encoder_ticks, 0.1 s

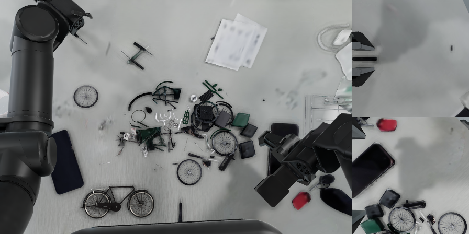R joints -115 -63 168 -140 13 32 38, 210 -280 89, 0 0 -100, 72 69 0, 106. L joints -39 4 2 -52 63 36 63, 584 271 37, 28 21 -94, 77 -63 9, 28. Camera 153 4 854, 21 -4 -98, -1 -100 4
742,1327,3954,453,2193,2411,2475,106,1609,2095,2065,1460,2760,2458,2766,28

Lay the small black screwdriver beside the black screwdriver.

741,1327,3955,453,2193,2411,2475,106,1606,2094,2061,1476,2754,2450,2755,28
